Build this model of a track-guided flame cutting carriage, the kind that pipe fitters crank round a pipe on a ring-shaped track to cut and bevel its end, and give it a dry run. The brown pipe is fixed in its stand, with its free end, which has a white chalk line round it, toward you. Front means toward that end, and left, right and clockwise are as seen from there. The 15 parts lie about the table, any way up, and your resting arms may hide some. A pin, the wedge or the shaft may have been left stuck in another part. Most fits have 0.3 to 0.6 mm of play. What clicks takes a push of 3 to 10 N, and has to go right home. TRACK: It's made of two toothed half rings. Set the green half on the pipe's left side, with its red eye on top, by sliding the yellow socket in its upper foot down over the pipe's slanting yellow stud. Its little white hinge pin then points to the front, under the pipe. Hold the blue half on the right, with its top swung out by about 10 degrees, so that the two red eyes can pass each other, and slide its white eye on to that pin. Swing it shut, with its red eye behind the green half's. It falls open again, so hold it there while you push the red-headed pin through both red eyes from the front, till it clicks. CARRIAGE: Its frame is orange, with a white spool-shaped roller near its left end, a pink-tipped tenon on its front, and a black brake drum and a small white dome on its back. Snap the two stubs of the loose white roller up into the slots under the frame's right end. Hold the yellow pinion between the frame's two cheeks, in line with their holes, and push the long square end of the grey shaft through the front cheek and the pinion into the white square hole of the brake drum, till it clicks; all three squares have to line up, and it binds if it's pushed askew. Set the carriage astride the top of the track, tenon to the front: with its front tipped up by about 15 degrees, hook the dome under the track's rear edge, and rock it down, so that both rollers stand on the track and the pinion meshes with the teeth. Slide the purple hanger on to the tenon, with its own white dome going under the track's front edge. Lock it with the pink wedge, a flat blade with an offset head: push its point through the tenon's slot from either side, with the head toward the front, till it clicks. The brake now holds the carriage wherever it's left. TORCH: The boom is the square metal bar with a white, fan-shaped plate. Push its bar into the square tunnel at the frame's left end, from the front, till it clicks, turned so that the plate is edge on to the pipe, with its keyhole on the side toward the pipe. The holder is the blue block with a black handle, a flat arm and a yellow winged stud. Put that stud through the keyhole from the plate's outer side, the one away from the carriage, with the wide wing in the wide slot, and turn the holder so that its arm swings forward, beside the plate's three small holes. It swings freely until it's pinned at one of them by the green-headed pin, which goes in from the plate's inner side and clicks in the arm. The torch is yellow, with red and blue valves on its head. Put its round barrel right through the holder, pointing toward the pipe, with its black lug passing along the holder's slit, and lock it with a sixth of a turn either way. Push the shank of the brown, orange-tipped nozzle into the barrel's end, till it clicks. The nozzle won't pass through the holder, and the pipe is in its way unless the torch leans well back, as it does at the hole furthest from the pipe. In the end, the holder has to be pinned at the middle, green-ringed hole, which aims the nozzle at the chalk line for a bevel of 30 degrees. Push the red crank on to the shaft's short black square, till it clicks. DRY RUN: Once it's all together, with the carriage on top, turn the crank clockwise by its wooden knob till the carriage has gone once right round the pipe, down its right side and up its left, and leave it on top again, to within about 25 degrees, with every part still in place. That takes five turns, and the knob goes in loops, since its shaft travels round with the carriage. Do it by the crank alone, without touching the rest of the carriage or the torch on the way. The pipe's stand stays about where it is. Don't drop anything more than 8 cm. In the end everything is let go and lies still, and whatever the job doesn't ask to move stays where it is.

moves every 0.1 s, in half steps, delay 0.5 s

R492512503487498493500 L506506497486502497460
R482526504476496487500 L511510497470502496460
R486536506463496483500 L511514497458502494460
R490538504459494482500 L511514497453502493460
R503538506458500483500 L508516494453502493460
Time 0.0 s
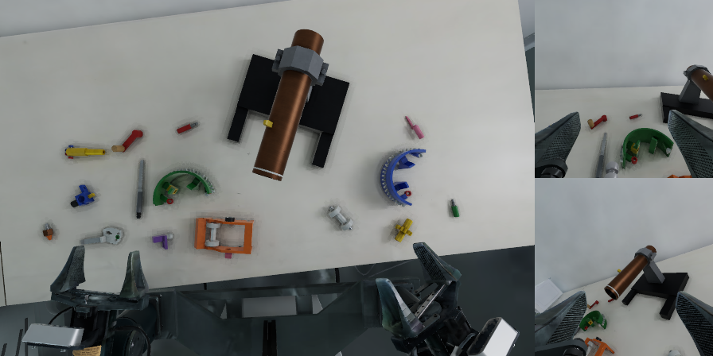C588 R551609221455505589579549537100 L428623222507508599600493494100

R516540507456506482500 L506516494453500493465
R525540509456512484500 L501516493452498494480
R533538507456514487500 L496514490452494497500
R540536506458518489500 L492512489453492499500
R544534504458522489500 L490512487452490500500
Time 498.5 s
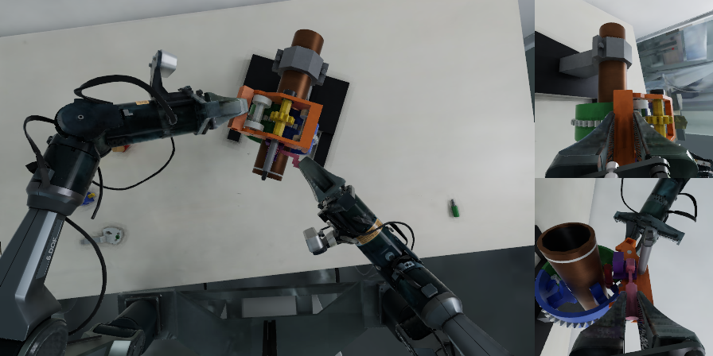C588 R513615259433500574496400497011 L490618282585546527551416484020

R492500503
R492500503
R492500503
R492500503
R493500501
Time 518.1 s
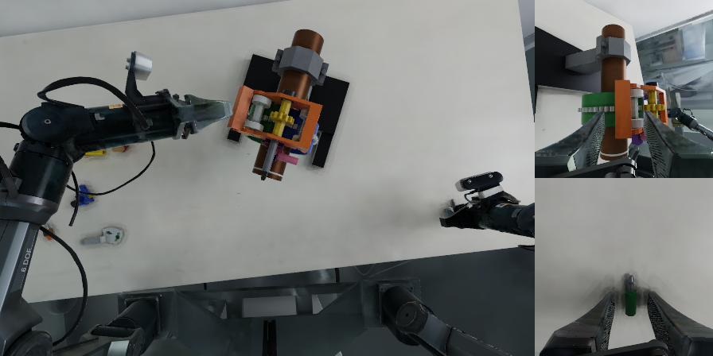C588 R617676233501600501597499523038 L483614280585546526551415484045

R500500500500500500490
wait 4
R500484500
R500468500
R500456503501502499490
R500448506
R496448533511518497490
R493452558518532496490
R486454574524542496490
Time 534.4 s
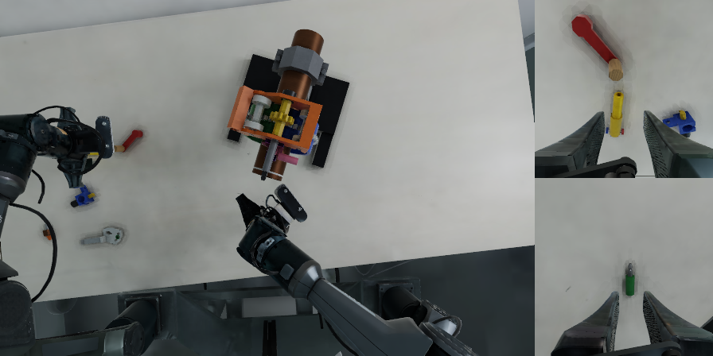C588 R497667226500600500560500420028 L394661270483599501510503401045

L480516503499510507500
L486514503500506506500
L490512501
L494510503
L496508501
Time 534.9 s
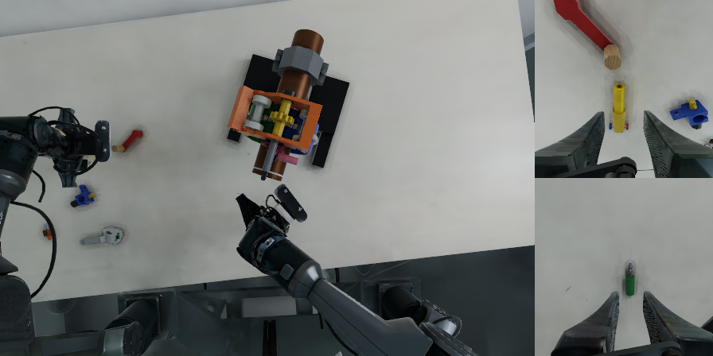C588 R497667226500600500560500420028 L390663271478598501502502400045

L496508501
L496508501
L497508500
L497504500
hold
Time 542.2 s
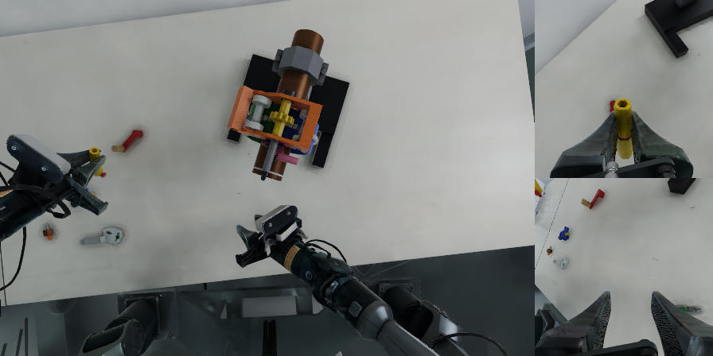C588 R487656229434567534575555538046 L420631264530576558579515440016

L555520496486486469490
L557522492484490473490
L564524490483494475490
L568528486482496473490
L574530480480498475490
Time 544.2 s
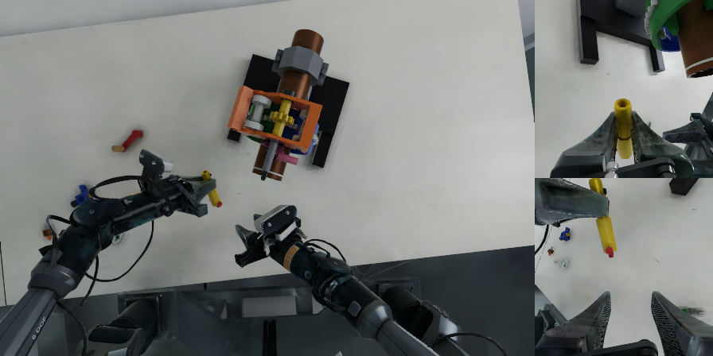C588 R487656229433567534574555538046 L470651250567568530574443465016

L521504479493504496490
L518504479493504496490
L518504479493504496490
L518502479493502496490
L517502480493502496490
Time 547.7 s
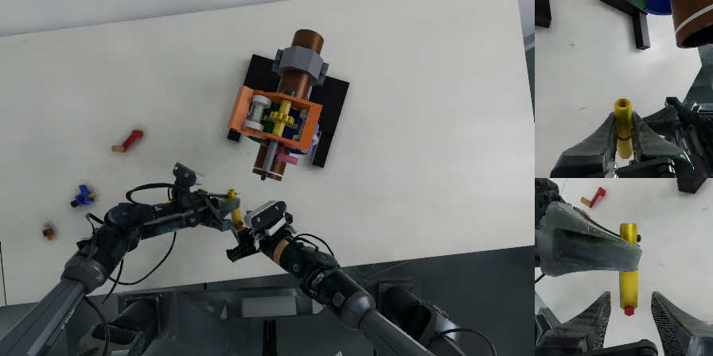C588 R482659231434567533575554539046 L481655240572567516568435467016

R493502501
R494500500
R496498499
hold
R499498499501498501460
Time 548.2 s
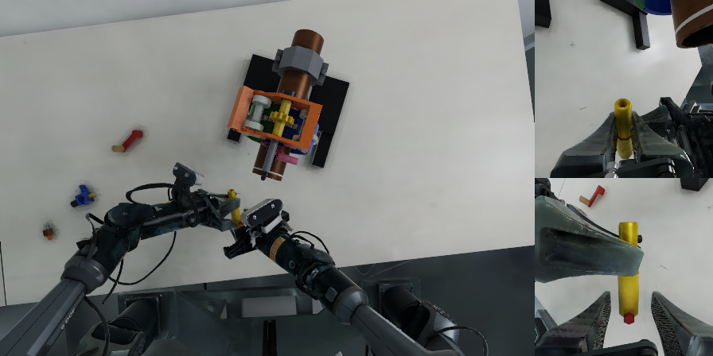C588 R481661232434567533575554539046 L481655240572567516568435467016

R499498499501498501460
R499498499501498501470
R501502499500498500482
R501502499500498500482
R501502499500500500482
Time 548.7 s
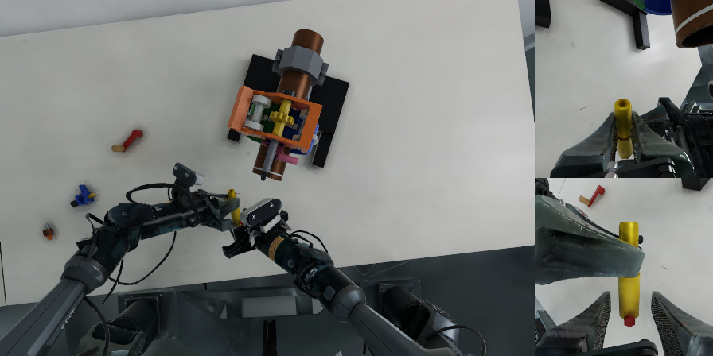C588 R480661232434567533575554539038 L481655240572567516568435467016

hold
hold
hold
hold
L500500503500500500514
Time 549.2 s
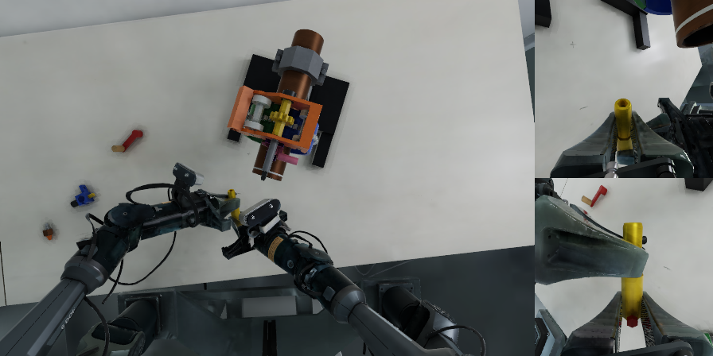C588 R480661232433567533574554540020 L481655240572567516568435467016

L500500503500500500513
L500500503500500500510
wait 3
L486490500
L473478496
L465468493
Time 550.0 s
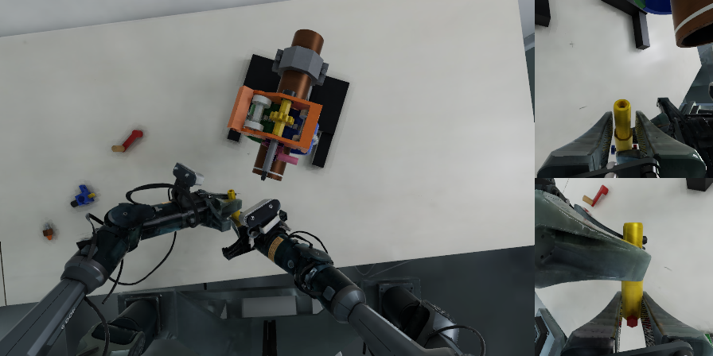C588 R480661232433566533574554541020 L481655239572567516568435467028

L459466490
L470480490
L483494491
L493500496
L494502497
L494502497
L494502497
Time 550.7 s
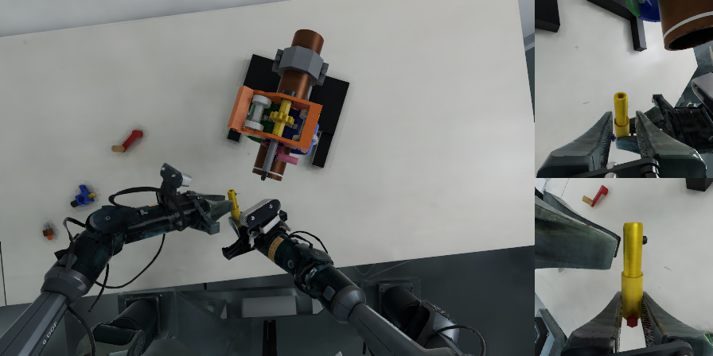C588 R480661232433566533574554541020 L477650239573567516568434467028

L497502497
L497502497
hold
hold
hold
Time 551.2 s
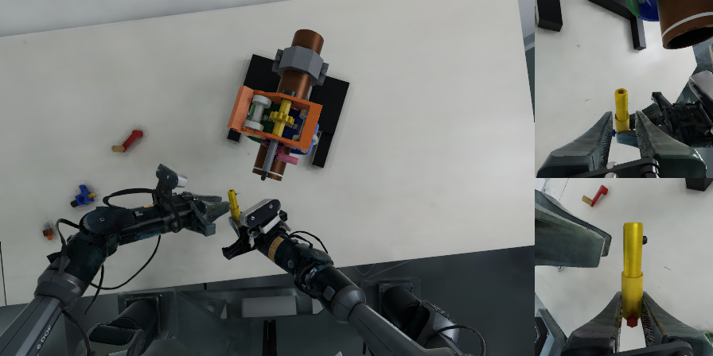C588 R480661232433566533574554541020 L476649239573567516568434467028

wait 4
L494498497510510507500
L487494493520522514500
L482492490528530520500
L479492493534534523500
L477488500535534524500
L475488506535532524500
L473486510537532526500
L470486513537532526500
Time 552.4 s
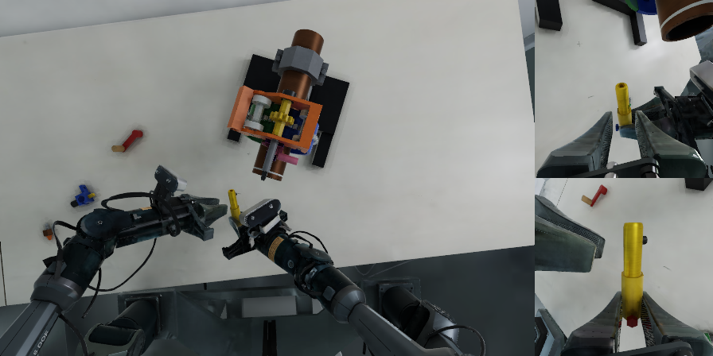C588 R480661232433567533574554540020 L474649237570569514568439460028

L467486516538532527500
L467484518538532527500
L466482520537530528500
L466480523537530528500
L463480525537530528500
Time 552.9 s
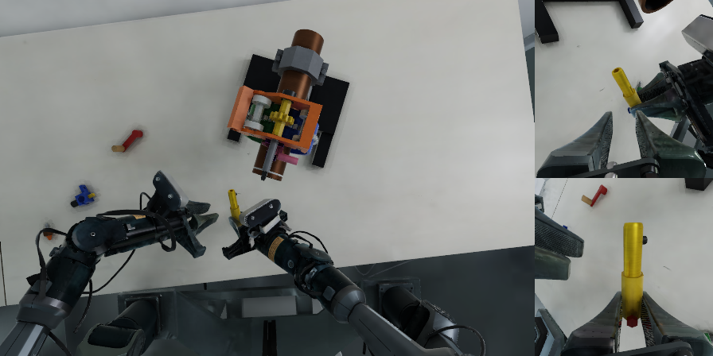C588 R480661232433567533574554540020 L469648235564576513564457436028

L463478525537530528500
L462474527537528528500
L462472527535528530500
L459470530537528531500
L459468532537528531500
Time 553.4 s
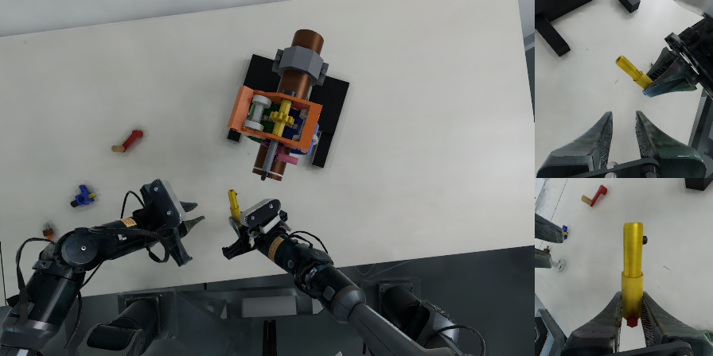C588 R480661232433567533574554540020 L461645235551584517551486415028

L459464532537526531500
L458462534535526533500
R503474486490510499490 L459458535535526533500
R506448472480520497490 L459456535535526533500
R503450475482518499490 L472464531527518524500
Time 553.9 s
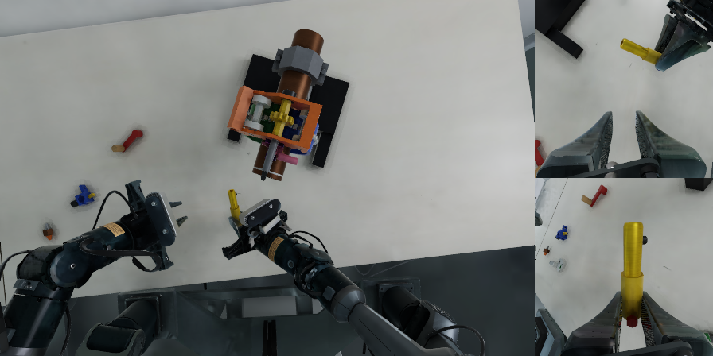C588 R480661232433567533574554540020 L454642237540589523534509406028

R497452486480524500490 L472460531527518524500
R497458492477528497490 L466454531530518527500
R496462496473534496490 L462446532532522533500
R493466499469538497490 L459442535535524535500
R490474499469538497490 L473454530527516524500
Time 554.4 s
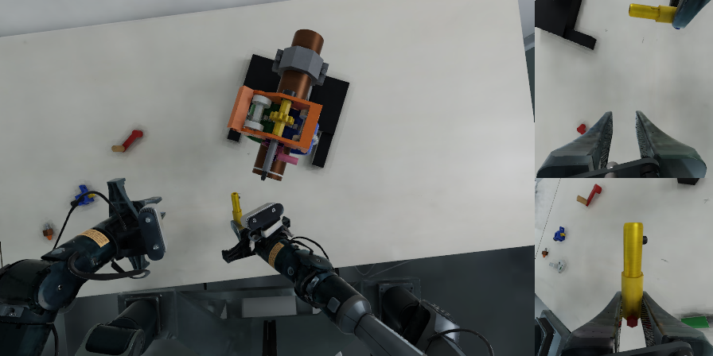C588 R481658229437570533577555532020 L444636241525590535509534406028

R490480499469538497490 L490468524518510513500
R489486497469536494490 L500478520511504503500
R487496499467536493490 L504482518510504501500
R486504494466536491490 L504482518510504501500
R484508493466536491490 L504482518508502500500
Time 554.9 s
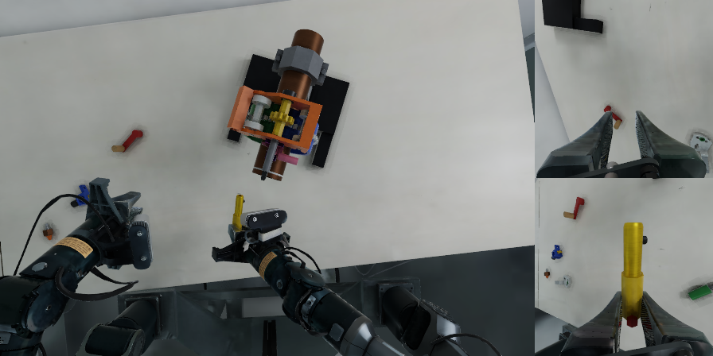C588 R481652227446577533583556507020 L437630244513588545490547412028

R483512491465534490490 L506486514507502499500
R482514493463534489490 L504492510
R482518493465532487490 L503498503
R482522493463532486490
R483530497463532483490
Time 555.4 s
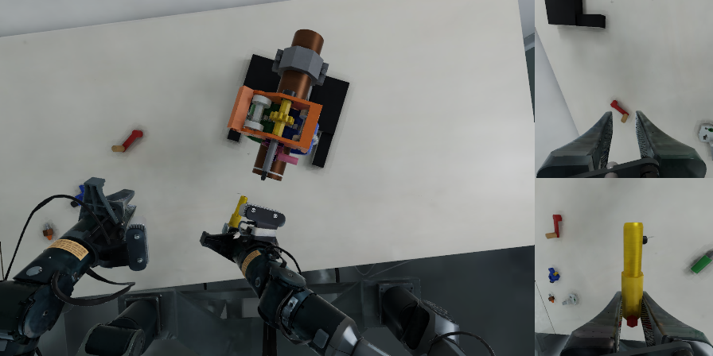C588 R479650226458587527581549469020 L435627245510586549484550415028

R486538500463532480490
R492552506465528476490
R496562510468526473490
R501546510477518480490
R510540513486510483490
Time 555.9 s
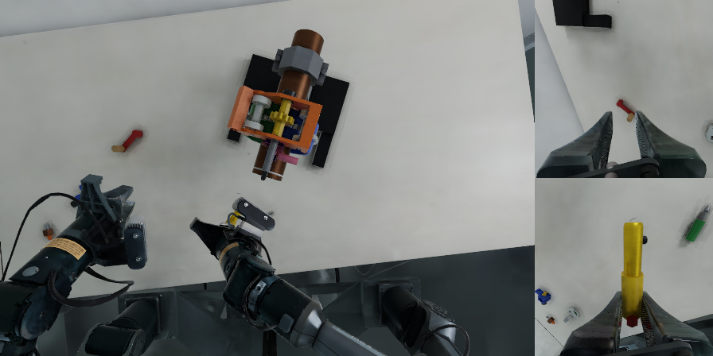C588 R474653223470595513574531441020 L435625247510585552483553417028

R511534514492506486490
R508526514494504489490
R507526513496504493490
R507524510497502494490
R506518508
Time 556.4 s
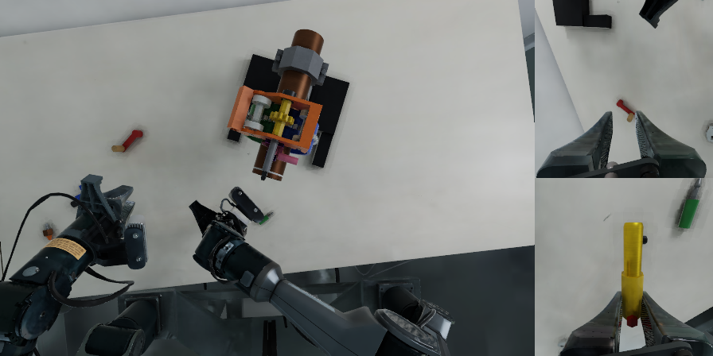C588 R472663224486599497566507425020 L435625247511585552483553417028

R503516508
R500516508
R499516510
R500514508
R500512508
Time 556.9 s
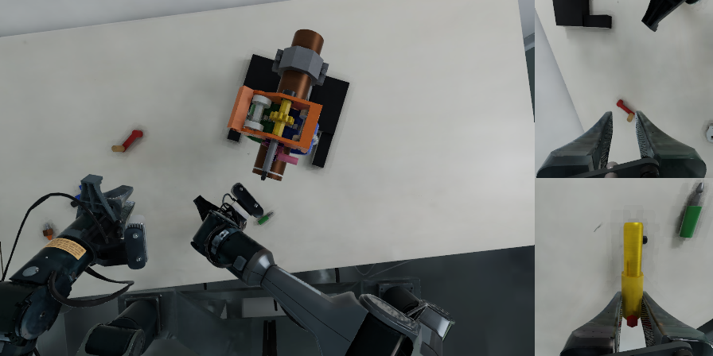C588 R473669225491599493565500424020 L435625247511585552484553417028

R500512508
R501514507
R503516506
R503512506
R504510504
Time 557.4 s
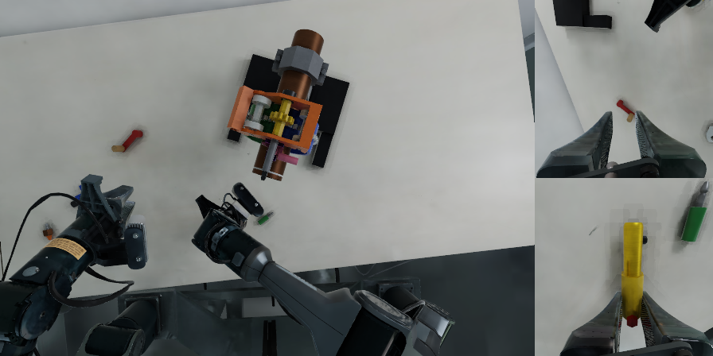C588 R474672225493599493565499424020 L435625247511585552484553417028

R504508504
R504506504
R504506504
R504506504
R504506504
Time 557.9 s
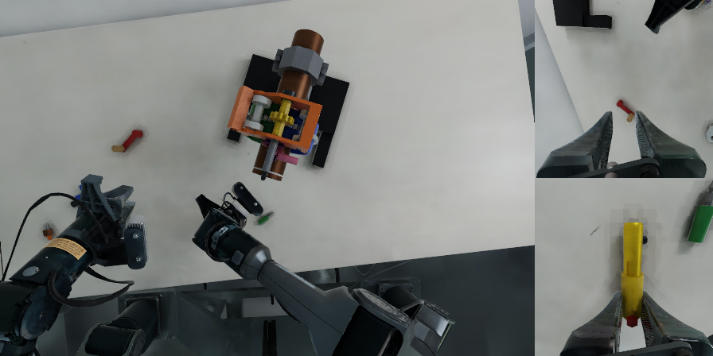C588 R473673225492599493565500424020 L435625247511585552484553417028

R503504503
hold
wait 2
R500500500500500500517
R500500500500500500517
R500500500500500500514
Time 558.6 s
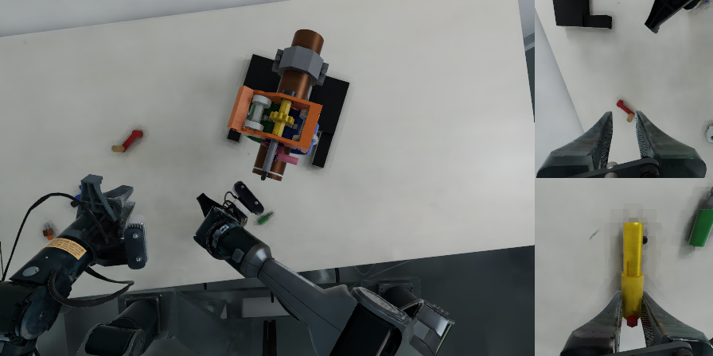C588 R474674226492599493565500424020 L435625247511585552484553417028

hold
hold
hold
hold
R501488501
R503476503
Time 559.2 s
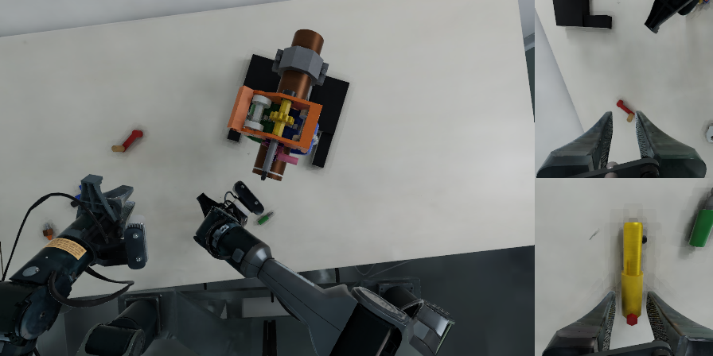C588 R474674226492599493565500424036 L435625247511585552484553417028

R504466501
R503456503
R503452503
R501450504
R500462503
R499472501
R499482501
R499484501
R499484501
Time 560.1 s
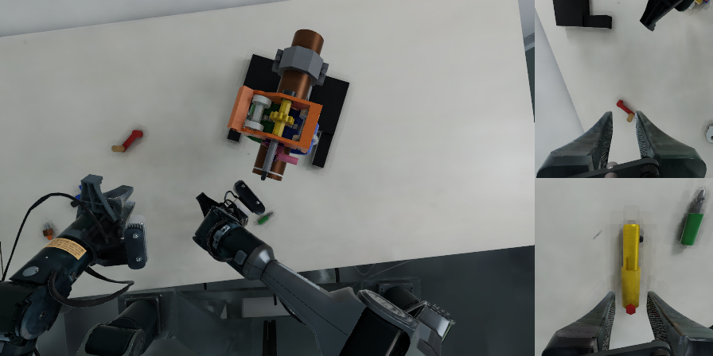C588 R474670226492599493564499424036 L435625247511585552484553417028

R499484501
R499486501
R499492501
hold
hold
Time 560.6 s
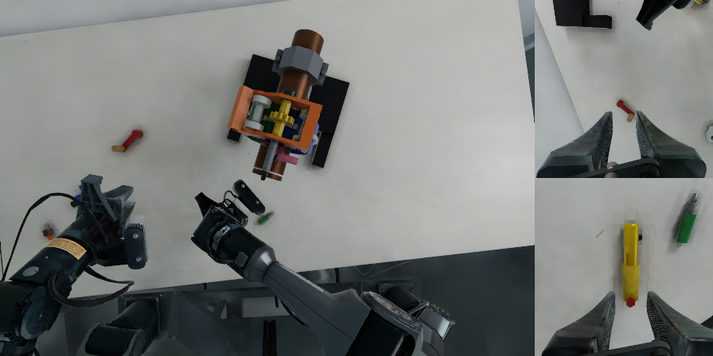C588 R474667226492599492565499424036 L435625247511585552484553417028

hold
L475514511494492503514
L449528520487484504514
L433536527483478506507
L426538523482478504500
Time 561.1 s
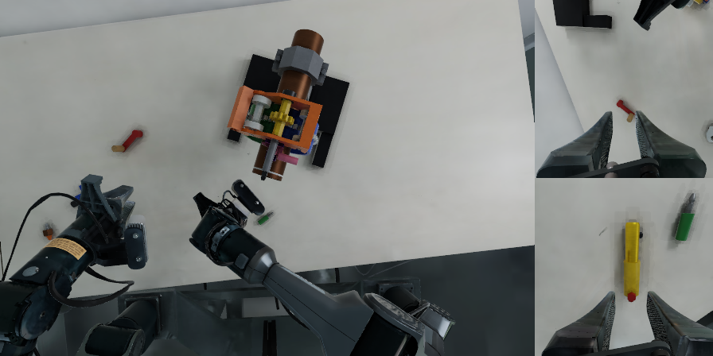C588 R474666226492599493565500424036 L435625247511585552484553417028

L422540518482478504500
L421540514482478504500
L421542508480478503500
L419542504482478501500
L422542501482478501500
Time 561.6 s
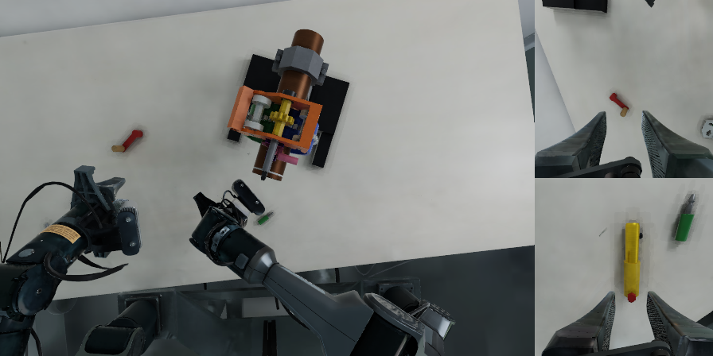C588 R474666226492599493565500424036 L428630249506588547490547412041

L422542496480480500500
L421542491480480500500
L421542489480480500500
L422544484480480497500
L422546479480480497500
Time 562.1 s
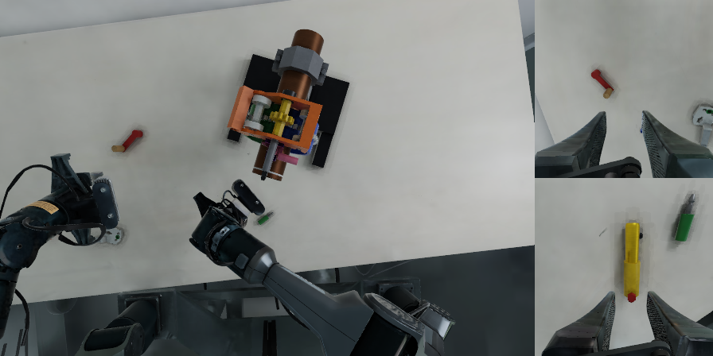C588 R474666226492599493565500424036 L413639252498594535505535406042

L425544476480482497500
L428544470482482496500
L429544466482482496500
L434542465483482494500
L452530474486488497500
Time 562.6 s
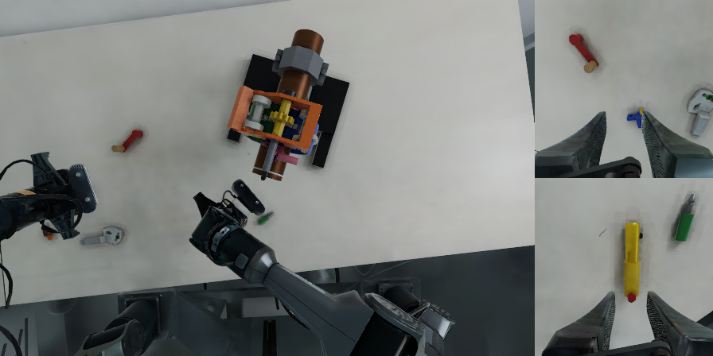C588 R474666226492599493565500424036 L397648250495597523520523405042

L462524476489492497500
L465522476489492497500
L469520475490494496500
L470518476492494497500
L476514479492496497500
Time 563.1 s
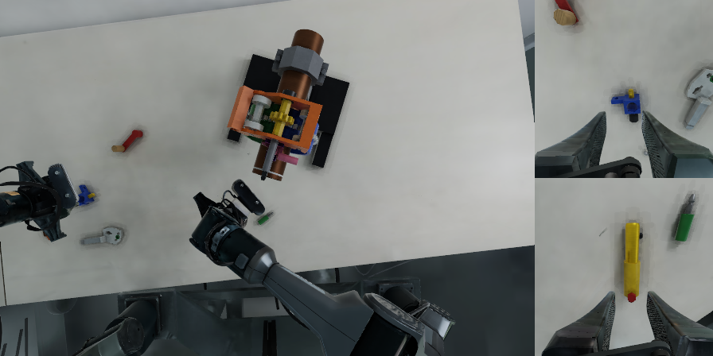C588 R474666226492599493565500424036 L384657245497599512534512407042

L480512483493496499500
L482512484493496499500
L483512483493496499500
L482510484493496499500
L484508484493498499500
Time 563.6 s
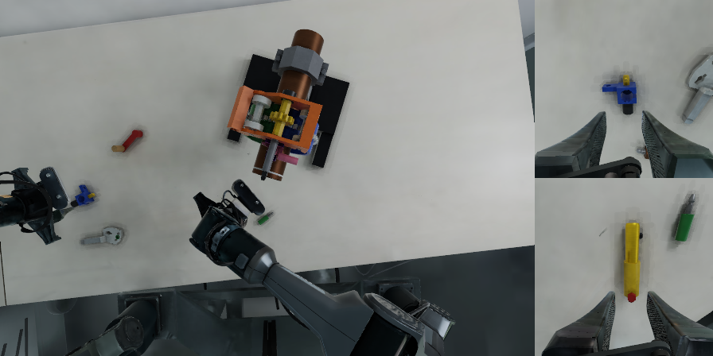C588 R474666226492599493565500424036 L379661242499600507540507408042

L487504487
L492502489
L493502490
L493502490
L493502490
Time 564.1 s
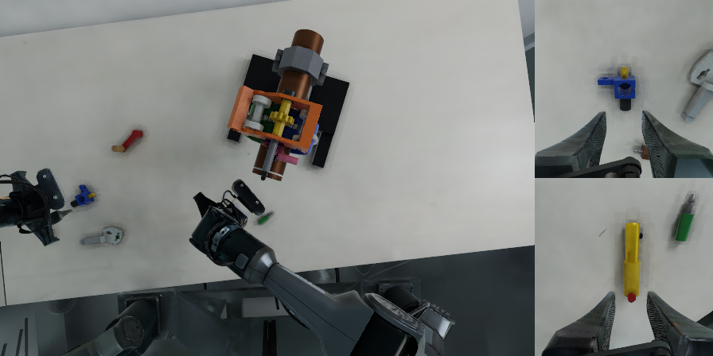C588 R474666226492599493565500424036 L376664240501600505543504410042

L496500493
L499500496
hold
hold
hold
L503514503
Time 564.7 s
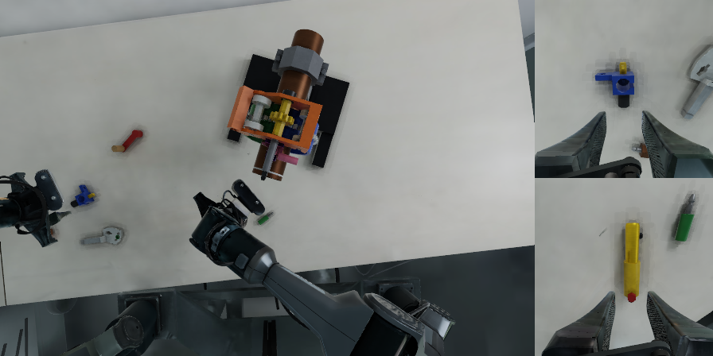C588 R474666226492599493565500424036 L375665239501600503543502410042

L506526506
L504526507501498499500
L503528506
L506528503
L506522500
L506520500
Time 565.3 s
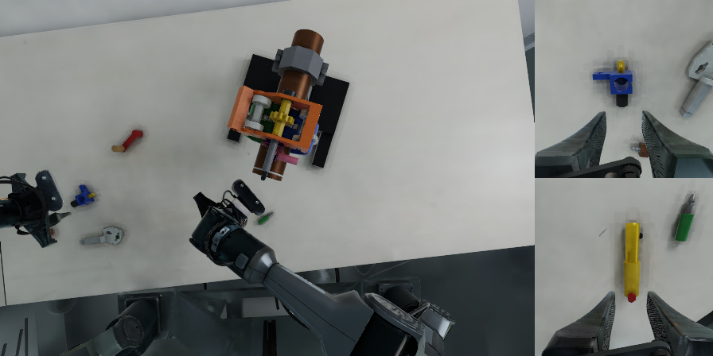C588 R474666226492599493565500424036 L375665238501600501543501410042

L506520500
L506522500
L507518499
L507514499
L507512499
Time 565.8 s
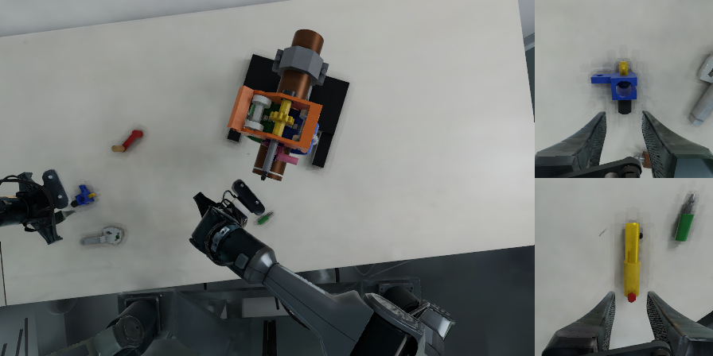C588 R474666226492599493565500424036 L374670239501600502543501410042

L507514499
L507514499
L507512499
L507508499
L507506501
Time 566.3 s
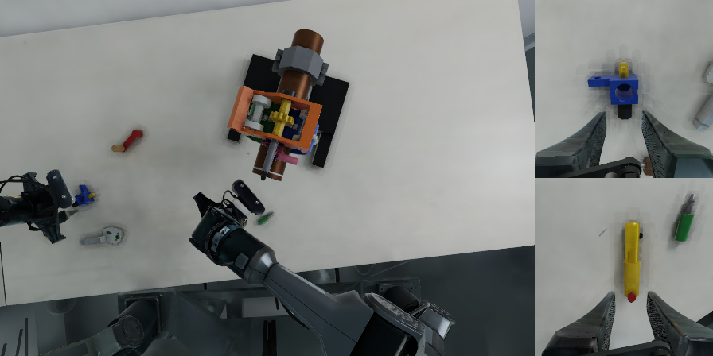C588 R474666226492599493565500424036 L374672239501600502543501410042

L508506500
L506504500500498500460
L504504501500500500460
L504502501500500500474
L504500501500500500485
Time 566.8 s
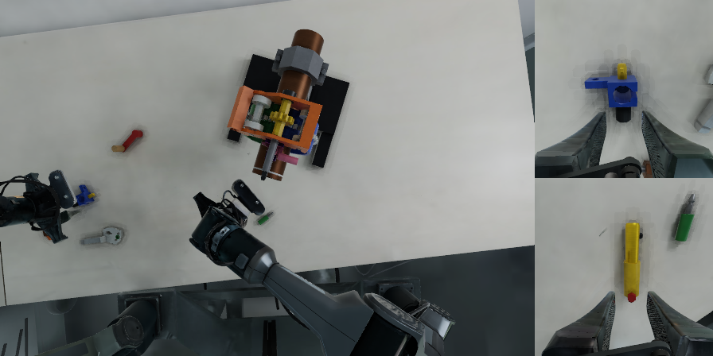C588 R474666226492599493565500424036 L374673238501600501543501410042

L504500501499500499486
L503502500499500499486
hold
hold
hold
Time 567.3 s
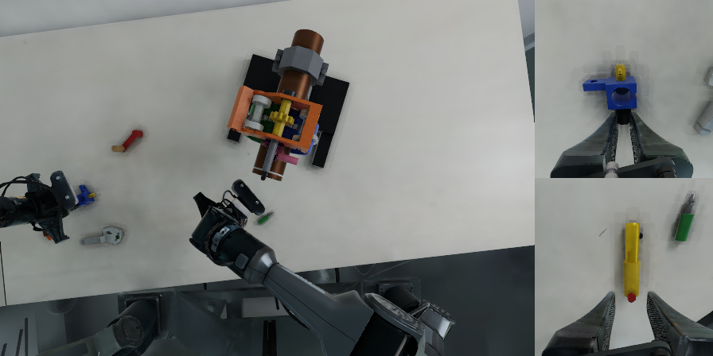C588 R474666226492599493565500424036 L375674238501600502543501410015

hold
L500486500
L500470500
L500458500
L499444501
L497454503503482503490
L499470501503466503490
L500482500503456503490
L500486497501452501490
L503488494501452501490
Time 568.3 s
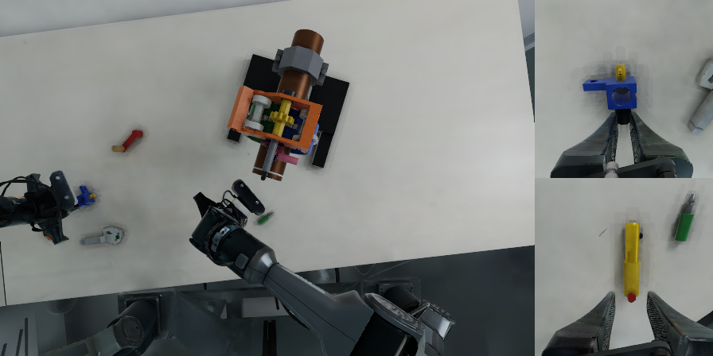C588 R474666226492599493565500424036 L376672238502600500543499410015

L504490493501452501490
L504490493501452501490
L503490494501452501490
L501490496503452503490
L501490496503452503490
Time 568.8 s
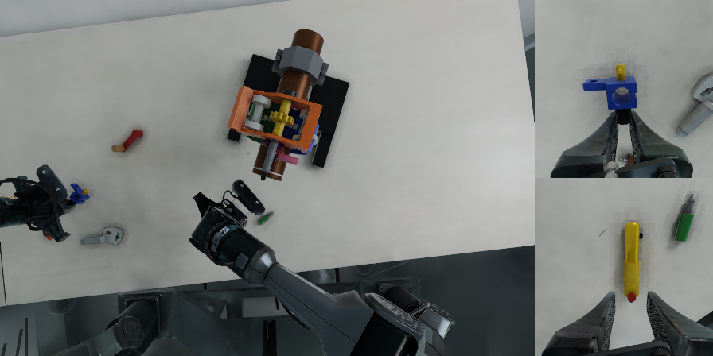C588 R474666226492599493565500424036 L376668238501600501564500423015

L501490496503452503490
L501490496503452503490
L500490497504450504490
L500490497503450506490
L499498499503466506490
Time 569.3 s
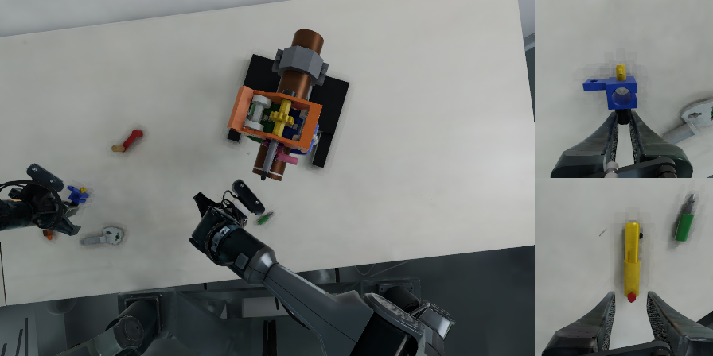C588 R474666226492599493565500424036 L378669236501600500586499449015

L496506501503482503490
L493504501503494503490
L493506501
L493510499
L493514499
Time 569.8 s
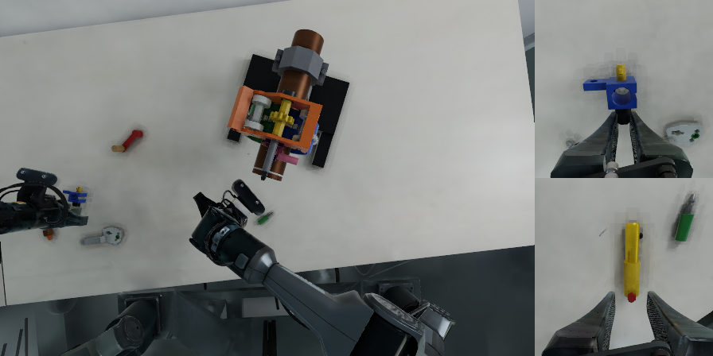C588 R474666226492599493565500424036 L380669234501600500598499479015

L494508500
L494506500
L493504499
L493506499
L496506499
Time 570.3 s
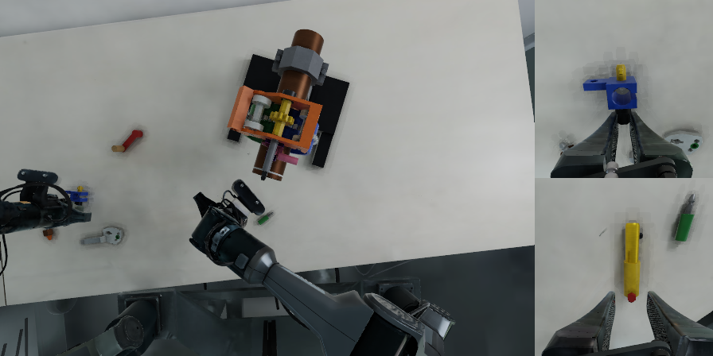C588 R474666226492599493565500424036 L380671234500600500599500487015

L494504500
L494500500
L496500499
L494500497
L494500497
